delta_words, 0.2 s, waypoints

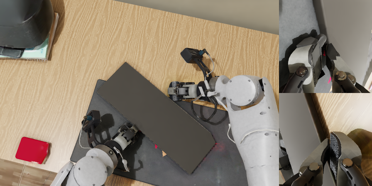R 94 854 254, -74 64 19, 67 70 26, 0. L -16 857 137, 46 67 59, 56 -73 40, 0. Camera 873, 0 96 28, 100 0 0

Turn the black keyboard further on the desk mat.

R left 15 up 1 near 5 ccw 1 tipleft 1 L right 12 up 11 away 1 tipaway 1 cw 1 tipright 2
